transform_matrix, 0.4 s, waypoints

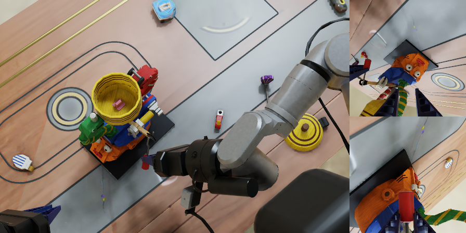R 404 50 121, 54 44 -72, 16 79 59, 17. L 427 278 185, 4 -62 -78, 68 59 -44, 22. Camera 142 183 1201, 26 -21 -94, -63 -78 0
right matrix: -0.829 0.159 0.536 0.404 0.433 0.789 0.436 0.050 -0.354 0.593 -0.723 0.121; gripper: 0.017
left matrix: -0.736 0.676 0.043 0.427 0.508 0.593 -0.625 0.278 -0.448 -0.438 -0.780 0.185; gripper: 0.022

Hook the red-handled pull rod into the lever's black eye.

right matrix: -0.833 0.111 0.541 0.402 0.375 0.834 0.406 0.047 -0.406 0.541 -0.736 0.117; gripper: 0.000
left matrix: -0.735 0.677 0.044 0.427 0.508 0.592 -0.626 0.278 -0.450 -0.437 -0.779 0.185; gripper: 0.021
